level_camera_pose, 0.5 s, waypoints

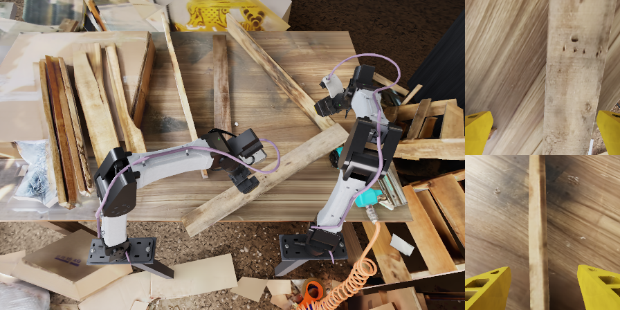R 345 759 660, -25 77 59, 86 -11 50, 59. L 25 781 381, 26 94 21, 56 3 -83, 94. Camera 903, -1 87 50, 100 1 0
R586690415475577559586489550059 L506695345526594521556503417094

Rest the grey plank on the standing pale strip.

R586689415476577559586489549060 L507695338528595517551500414094
